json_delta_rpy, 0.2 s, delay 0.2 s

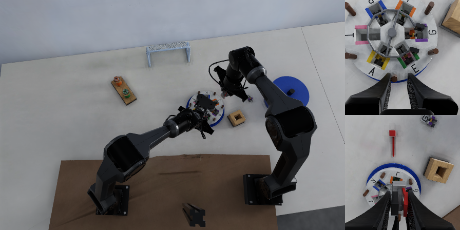R 367 -187 144, 3 1 -100, -83 -56 -3, 21. L 284 -77 53, 27 -26 -93, -69 -73 0, 24. Camera -11 44 991, 33 -1 -95, -7 -100 -1

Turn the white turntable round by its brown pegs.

{"right": {"grip": 0.10}, "left": {"position": {"x": -1.5, "y": -16.8, "z": -0.4}, "rotation": {"roll": 0.3, "pitch": 0.1, "yaw": 7.5}}}
